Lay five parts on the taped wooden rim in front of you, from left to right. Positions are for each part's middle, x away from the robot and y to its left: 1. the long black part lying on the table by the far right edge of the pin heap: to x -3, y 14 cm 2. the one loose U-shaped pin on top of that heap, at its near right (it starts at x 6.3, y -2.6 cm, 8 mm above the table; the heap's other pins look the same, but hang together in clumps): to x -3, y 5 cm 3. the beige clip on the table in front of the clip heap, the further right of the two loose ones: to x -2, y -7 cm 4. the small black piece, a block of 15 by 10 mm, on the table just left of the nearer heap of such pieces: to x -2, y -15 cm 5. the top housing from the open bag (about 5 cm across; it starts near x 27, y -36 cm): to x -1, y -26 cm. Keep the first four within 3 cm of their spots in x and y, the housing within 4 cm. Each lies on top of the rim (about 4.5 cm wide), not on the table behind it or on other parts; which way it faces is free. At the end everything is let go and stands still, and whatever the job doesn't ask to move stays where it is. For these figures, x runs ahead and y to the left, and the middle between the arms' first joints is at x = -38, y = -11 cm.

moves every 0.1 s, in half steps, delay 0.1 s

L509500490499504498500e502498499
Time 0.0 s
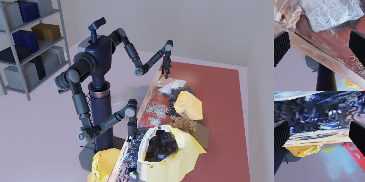C534 R493801532498600501465500406074e434768527 L563790729494600505533506406074e516765723

R503500503 L534500466502516495500e508492497
R502500506 L560502425503530490500e514484493
R501500504 L574504381502542489500e519476489
L567510346502550489500e522468485
L549522320501554491500e524464483
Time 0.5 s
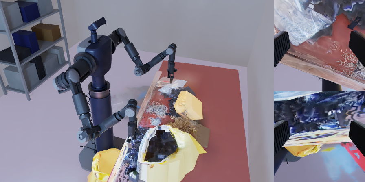C534 R493801532498600501465500406074e434768527 L577792702503600504503504400074e519760720

L520540310501554496500e525460480
L489556319501548502500e524456478
L462570339502540506500e521456477
L449580372503530509500e520456478
L447586409506520511500e516460479
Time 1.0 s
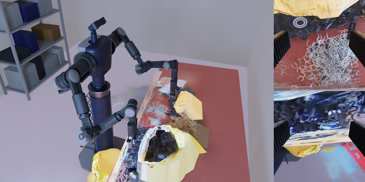C534 R493801532498600501465500406074e434768527 L571808653499600499462499408074e525750715

L454580444505510509500e512464481
L467568467505504507500e508472486
L482552485506500504500e506476487
L496530499e504486492
L504512505e502496499
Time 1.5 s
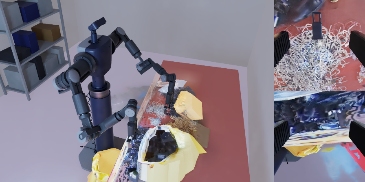C534 R493801532498600501465500406074e434768527 L562823643493600502458499409074e527743710

L507504506
L507502506
L507502506
L507502508
L507504508
L504502505
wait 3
L502504499500500500460
L504508499500500500460
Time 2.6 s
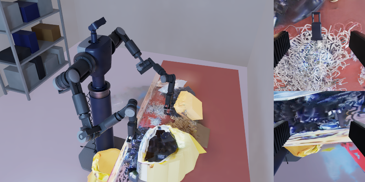C534 R493801532498600501465500406074e434768527 L562824643493600502458499409063e527742710

L503508501500500500466
L503506501500500500486e510488505
L502506499e512486504
L508504505
L503504503
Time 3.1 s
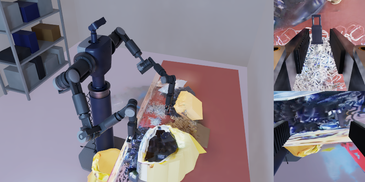C534 R493801532498600501465500406074e434768527 L563826643493600503458499409028e528740711

L503504501
L502504499
L502504499
L500504500
L500504500
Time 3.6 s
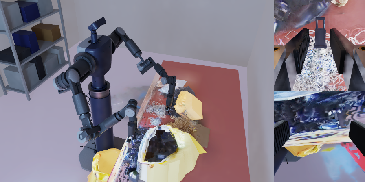C534 R493801532498600501465500406074e434768527 L564827643493600503458500409028e528740711

L502504499
L503504501
L502504499
L502504499
hold
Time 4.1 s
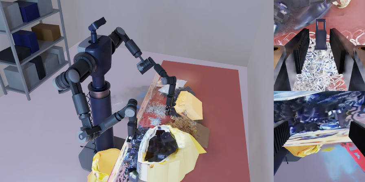C534 R493801532498600501465500406074e434768527 L564828643493600503458500409028e528740710

hold
hold
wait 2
L500500500500500500480
L500500500500500500480
L500502500500500500488
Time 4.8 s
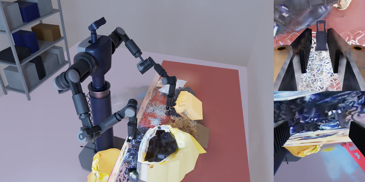C534 R493801532498600501465500406074e434768527 L565828643494600503458500409014e528740710

L500500500500500500495
L498500501500500500495
L500500500500500500495
L500490500500500500504
L499478503
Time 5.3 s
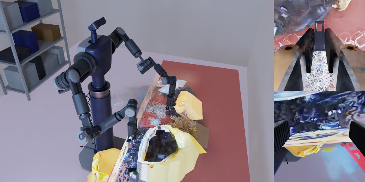C534 R493801532498600501465500406074e434768527 L565827643494600503458500409014e529740711

L493464511
L487454522
L480456533
L477460541
L487480524e514508531
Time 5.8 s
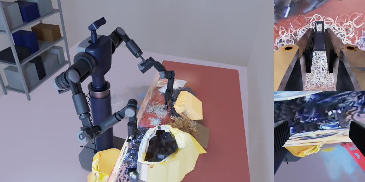C534 R493801532498600501465500406074e434768527 L560816649494600503458500409014e531743717

L498496507e509496512
L503500503
hold
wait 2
L496502506501502502500e499504504
L480508522501508504500e500518517
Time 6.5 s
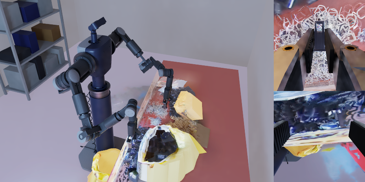C534 R493801532498600501465500406074e434768527 L559816650493600503457499410014e532746722

L461514544503516508500e496536536
L443520566503522509500e493552550
L431524585506526511500e487562564
L424524600506532511500e484566572
L421520605504532511500e477566577
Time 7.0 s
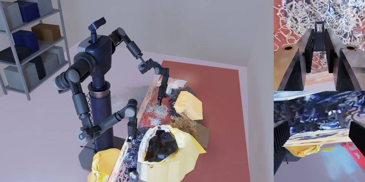C534 R493801532498600501465500406074e434768527 L544819669487599509438499422014e530757734

L421518610504532511500e474560575
L428512605506530511500e473552572
L439508595505526509500e475542560
L454504572502520506500e480532550
L473504544501510504500e488518530
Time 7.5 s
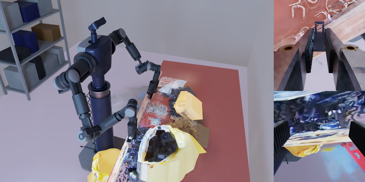C534 R493801532498600501465500406074e434768527 L527821694482597517420496440014e524769749

L489502517e496506512
L497500503
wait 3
L500504500
L500506500
L500504500
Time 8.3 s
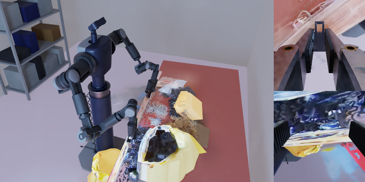C534 R493801532498600501465500406074e434768527 L525822696482597518419495442014e523771753

L500504500
L500504500e485514493
L501504502e484516491
L495506498
L497506499
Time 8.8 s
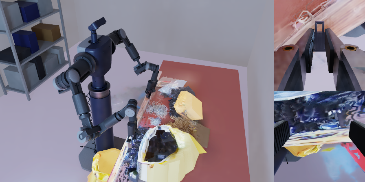C534 R493801532498600501465500406074e434768527 L525823697482597518419495442014e521773752

L500504500
L500504500
L500506500
L500506500e486510492
L500500500
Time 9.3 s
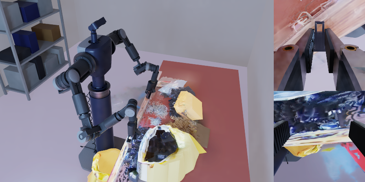C534 R493801532498600501465500406074e434768527 L526824697482597518418496442014e520773752

L500500500
hold
L501498502
L500496500
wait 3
L500500500500500500514
L500498500500500500513
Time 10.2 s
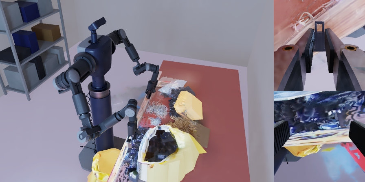C534 R493801532498600501465500406074e434768527 L526824697482597518419495442016e519774751

L500492500500500500509
L500486500
L500472494
L502460489
L506456475
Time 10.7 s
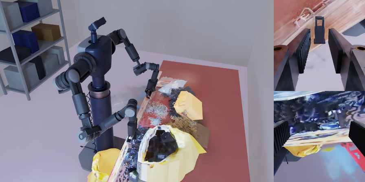C534 R493801532498600501465500406074e434768527 L526819697481596519419496442024e520773749

L507456466
L504474477
L501492491
hold
hold
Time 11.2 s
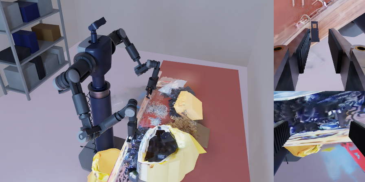C534 R493801532498600501465500406074e434768527 L527813692482597518419496442024e521770742

L501506480499494496500e496502489
L506522436496476489500e483508466
L511538385489458483500e467512438
L514542357486450480500e457512422
L512536353486452480500e453508417
L510524375487462481500e457504429
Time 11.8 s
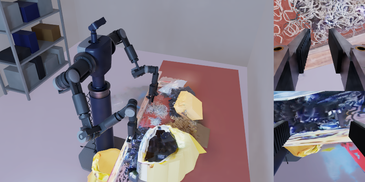C534 R493801532498600501465500406074e434768527 L532822663494600504447501415024e515772731

L501510421491478488500e470502453
L495502470497494497500e487500481
L497500492
hold
hold
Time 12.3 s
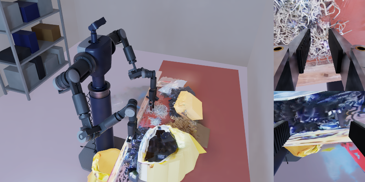C534 R493801532498600501465500406074e434768527 L532823653499600500456500410024e511772723

hold
L500502500
L500504500
L500504500500498500500
L498506501e517494511
L498506501e520492514
L506506504
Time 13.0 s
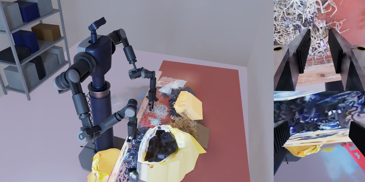C534 R493801532498600501465500406074e434768527 L531824653499600500456499410024e511772724

L503506501500498500500
L501504502
L501504502
L500506500500498500500
L500506500e511494507
L500504500e512494509
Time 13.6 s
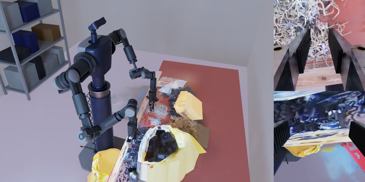C534 R493801532498600501465500406074e434768527 L531826652498600499458499409024e513771725

L503502503
hold
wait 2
L500502500499498498491
L498504501500498500491
L498502501500500500493
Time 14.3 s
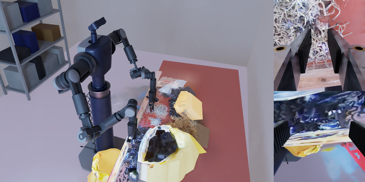C534 R493801532498600501465500406074e434768527 L532826653499600499458499409015e513771726

L500502500
L500504500
L500506500
L500506500
L501506502
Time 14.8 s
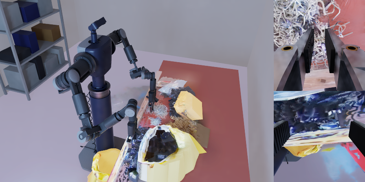C534 R493801532498600501465500406074e434768527 L531827653499600499458499409015e513771726

L500506500
L500500500
L500500500
L500500500
L498498501
L498496501
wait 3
